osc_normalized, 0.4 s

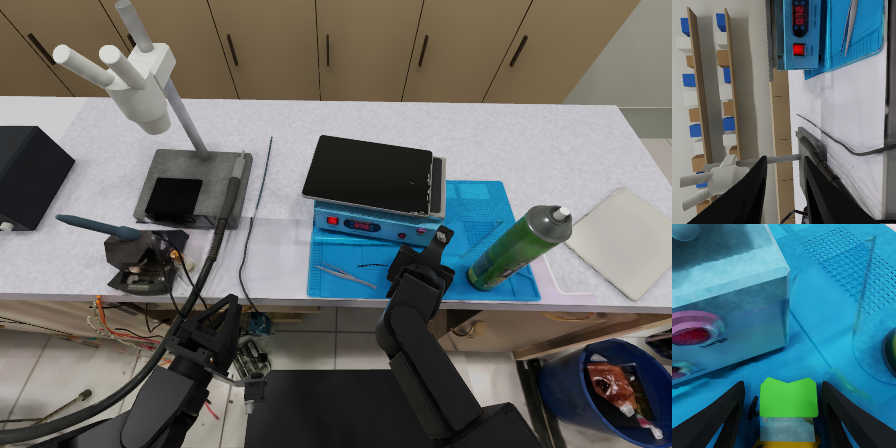R 461 -158 16, 64 -37 -67, -51 -86 -2, 60. L 340 182 128, 92 -34 -18, -16 6 -98, 29. Base. Camera 218 24 587, 50 0 -86, 0 -100 0

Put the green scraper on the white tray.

[0.003, -0.008, 0.005, -0.005, -0.002, -0.006, 0.12, 0.000, 0.000, 0.000, 0.000, 0.000, 0.000, 0.41, 0.000, 0.000, 0.000]
